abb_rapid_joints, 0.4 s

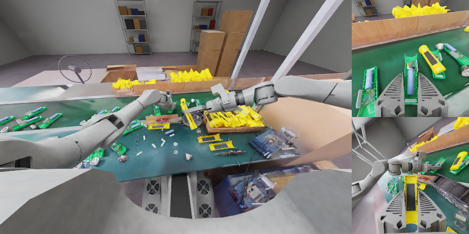R joints 6 -85 -91 -122 106 -34 17, 318 -51 233, 24 82 -52, 60 -55 -59, 42. L joints 29 18 44 -73 -60 48 29, 598 59 39, 67 -16 -73, -23 -97 0, 47. Base. Head 0 44. Camera -117 24 620, 71 0 -70, 0 -100 1
T_ROB_R: MoveAbsJ [5.8,-84.6,-90.6,-122.2,105.5,-34.2,17.2], vmax, fine, tool0;
T_ROB_R: g_MoveTo 42.4;
T_ROB_L: MoveAbsJ [28.6,18.1,43.8,-72.5,-59.9,48.3,29.3], vmax, fine, tool0;
T_ROB_L: g_MoveTo 46.8;
Set_base [0.0,0.0,0.0];
Set_head [0.0,44.2];

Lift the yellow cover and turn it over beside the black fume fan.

T_ROB_R: MoveAbsJ [5.6,-84.6,-90.6,-121.8,105.5,-34.1,17.6], vmax, fine, tool0;
T_ROB_R: g_MoveTo 0.0;
T_ROB_L: MoveAbsJ [28.6,17.5,45.2,-69.6,-58.4,45.6,27.3], vmax, fine, tool0;
T_ROB_L: g_MoveTo 3.0;
